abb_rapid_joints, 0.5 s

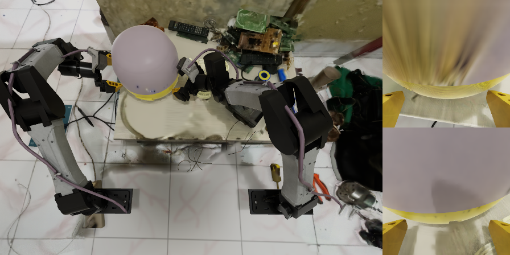R joints 29 133 78 21 -33 -20, 454 44 42, 34 82 -46, 92 -39 0, 94. L joints 16 153 124 -78 65 110, 481 290 45, 13 -90 -41, -99 -13 -3, 94. Camera 91 -4 644, 27 0 -96, 0 -100 0
T_ROB_R: MoveAbsJ [28.6,133.0,78.2,21.0,-33.4,-20.4], vmax, fine, tool0;
T_ROB_R: g_MoveTo 93.6;
T_ROB_L: MoveAbsJ [15.7,153.0,123.8,-77.7,65.2,110.2], vmax, fine, tool0;
T_ROB_L: g_MoveTo 94.0;

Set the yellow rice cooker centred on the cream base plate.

T_ROB_R: MoveAbsJ [29.6,135.8,79.8,20.7,-32.8,-20.0], vmax, fine, tool0;
T_ROB_R: g_MoveTo 94.0;
T_ROB_L: MoveAbsJ [14.3,155.7,124.2,-75.7,63.8,108.1], vmax, fine, tool0;
